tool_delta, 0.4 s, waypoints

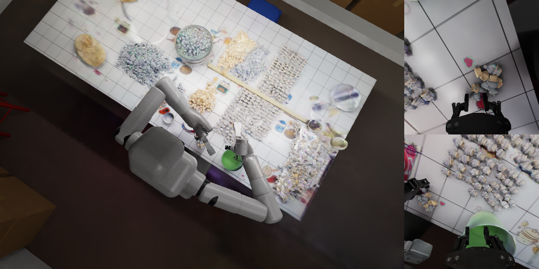R 178 1160 65, -7 100 5, 99 7 -8, 31. L -4 1284 151, 3 100 -1, -85 2 -53, 31. Camera 1303, 0 99 13, 100 0 0

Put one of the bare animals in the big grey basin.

R500501500500500500499 L500500506500500500498
